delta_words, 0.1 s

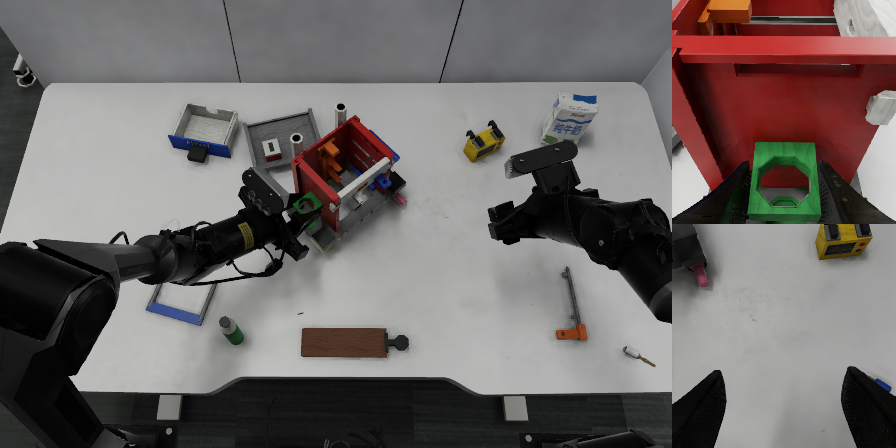R 253 659 339, -16 82 55, 94 -5 34, 62. L -50 746 382, 66 49 57, 65 0 -76, 32. Camera 840, 0 90 43, 100 0 0

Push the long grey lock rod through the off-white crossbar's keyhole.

R right 35 down 4 near 26 tipnear 1 cw 5 tipright 2 open 1 L right 0 tipaway 0 close 32
